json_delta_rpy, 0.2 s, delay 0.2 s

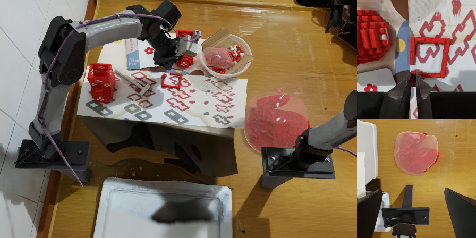R 281 -442 305, 48 -1 -88, 0 -100 1, 87. L 315 34 55, -3 -47 -88, -100 6 0, 6. Camera -252 -9 868, 41 1 -91, 3 -100 1

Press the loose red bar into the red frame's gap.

{"left": {"position": {"x": -0.1, "y": 0.3, "z": -0.1}, "rotation": {"roll": -0.2, "pitch": 0.0, "yaw": 0.0}, "grip": 0.00}}
